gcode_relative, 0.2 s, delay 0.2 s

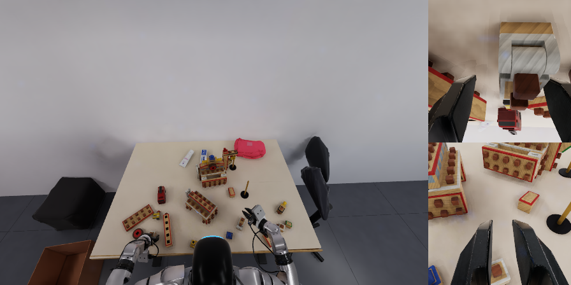R 295 -167 136, 69 64 -34, 68 -74 -1, 17. L 194 315 26, 50 -5 -87, 5 100 -3, 58. Camera -61 -8 1004, 70 1 -72, 2 -100 1

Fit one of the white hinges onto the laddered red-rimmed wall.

T1 G91 G1 X0.0 Y0.0 Z0.0 A0.0 B0.0 C0.0 S17.4
T2 G91 G1 X0.2 Y-0.2 Z0.3 A0.2 B0.1 C0.0 S57.5
